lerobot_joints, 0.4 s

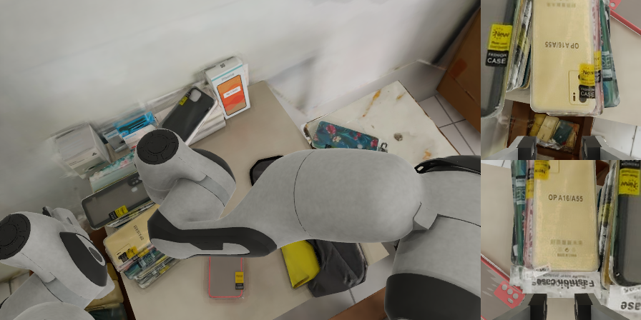R joints 21 31 14 -106 -4 139 -21, 529 128 142, -2 9 -100, 98 21 0, 21. L joints -8 12 17 -137 -16 147 145, 496 327 141, 1 -8 -100, -98 -20 0, 35. Camera 250 89 962, 35 -17 -92, -43 -90 0
{"right_j1.pos": 21.5, "right_j2.pos": 31.4, "right_j3.pos": 14.2, "right_j4.pos": -106.2, "right_j5.pos": -3.8, "right_j6.pos": 138.7, "right_j7.pos": -20.7, "right_grip.pos": 27, "left_j1.pos": -7.7, "left_j2.pos": 12.2, "left_j3.pos": 16.9, "left_j4.pos": -136.6, "left_j5.pos": -15.8, "left_j6.pos": 147.5, "left_j7.pos": 145.4, "left_grip.pos": 45}

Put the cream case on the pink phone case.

{"right_j1.pos": 21.9, "right_j2.pos": 34.3, "right_j3.pos": 13.7, "right_j4.pos": -105.6, "right_j5.pos": -4.6, "right_j6.pos": 141.0, "right_j7.pos": -20.3, "right_grip.pos": 28, "left_j1.pos": -7.5, "left_j2.pos": 15.6, "left_j3.pos": 15.9, "left_j4.pos": -137.0, "left_j5.pos": -18.8, "left_j6.pos": 150.8, "left_j7.pos": 147.6, "left_grip.pos": 47}
